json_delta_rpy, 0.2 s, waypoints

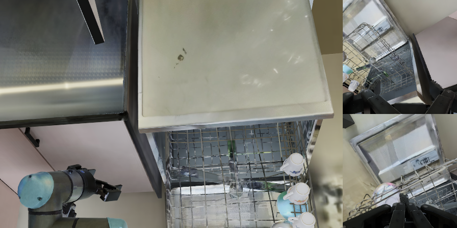R 361 -95 -786, 30 -4 -95, 43 90 10, 0. L 507 332 -530, 41 -29 -87, 57 82 -1, 87. Camera -1 10 713, 49 10 -87, -1 -99 -12

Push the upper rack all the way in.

{"right": {"position": {"x": -30.7, "y": 47.4, "z": -14.7}, "rotation": {"roll": -6.7, "pitch": -4.7, "yaw": 19.1}}, "left": {"position": {"x": 0.1, "y": 0.0, "z": 0.2}, "rotation": {"roll": -0.1, "pitch": 0.0, "yaw": 0.0}}}
